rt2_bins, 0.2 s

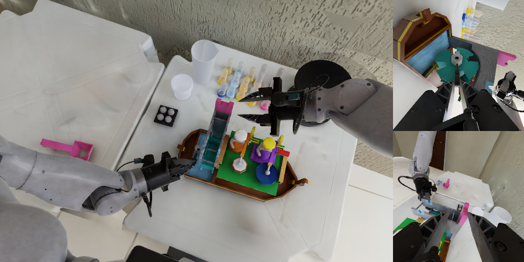R 445 11 282, -9 88 -46, 95 22 23, 34. L 302 94 132, 65 -69 -32, 47 3 88, 8. Camera 100 12 897, 37 13 -92, 34 -94 0

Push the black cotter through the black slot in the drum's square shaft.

0 138 135 120 122 149 109 149 128 128 128 128 128 128 255
